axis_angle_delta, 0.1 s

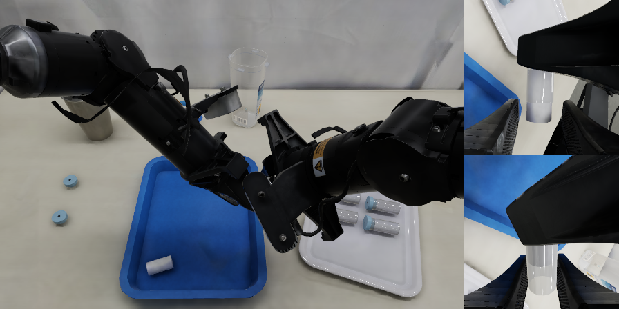R 288 -71 163, 47 35 -81, 65 48 59, 22. L 261 -29 168, -23 -66 -72, -61 -48 63, 36. Camera 19 -16 506, 68 0 -73, 1 -100 1

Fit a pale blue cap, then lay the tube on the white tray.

right position: 0.0 0.0 0.0; gripper: 0.0
left position: -0.5 0.7 0.1; rotation: -0.18 0.83 0.53 0.5; gripper: 3.6
